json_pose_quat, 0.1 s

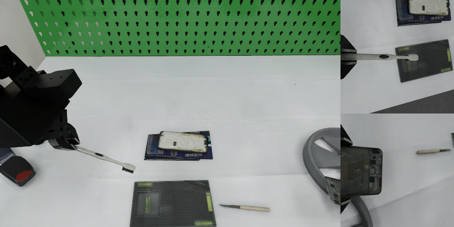R 344 -427 81, 12 48 -87, 96 -27 -1, 74. L 412 240 207, -6 -33 -94, -98 18 0, 10. Camera 131 26 580, 70 -2 -71, -2 -100 1
{"right": {"position": [0.344, -0.427, 0.081], "rotation": [0.158, -0.770, -0.585, -0.201], "gripper": 0.074}, "left": {"position": [0.412, 0.240, 0.207], "rotation": [0.132, 0.632, -0.756, 0.108], "gripper": 0.010}}

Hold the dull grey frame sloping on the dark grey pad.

{"right": {"position": [0.347, -0.391, 0.085], "rotation": [0.173, -0.761, -0.587, -0.216], "gripper": 0.033}, "left": {"gripper": 0.003}}
